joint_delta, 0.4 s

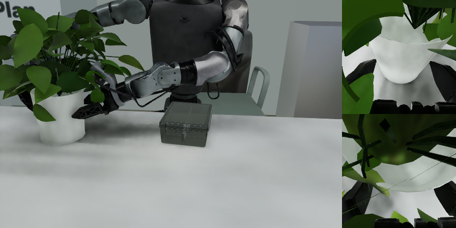R joints -10 -72 3 38 31 -18 81, 216 -335 75, 32 55 -77, 86 -50 1, 82. L joints -65 -5 -63 32 -38 18 -15, 236 -239 74, 10 -92 -37, -99 -13 4, 82. Camera 887 57 327, -93 -10 -36, -11 99 1

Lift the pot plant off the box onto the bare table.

R467515528547504456532500 L504493486516517465490500
